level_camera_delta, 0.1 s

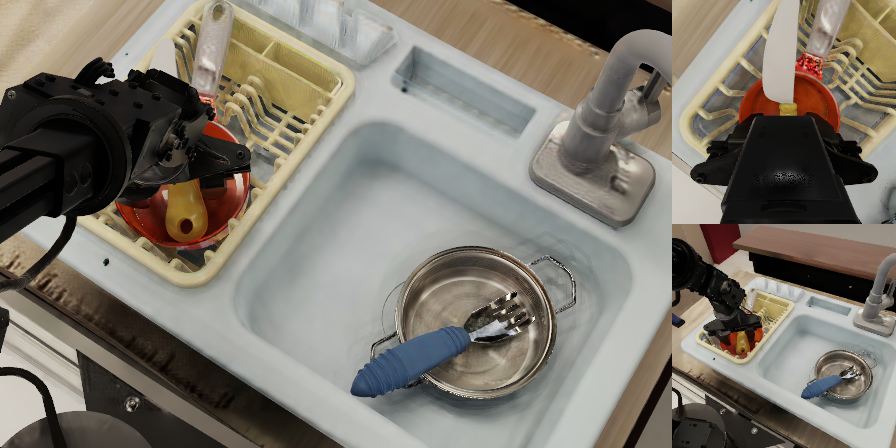R -104 557 285, -5 96 29, 99 1 14, 38. Camera 610, 0 91 42, 100 0 0

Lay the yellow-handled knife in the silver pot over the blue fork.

R501508501502501501499
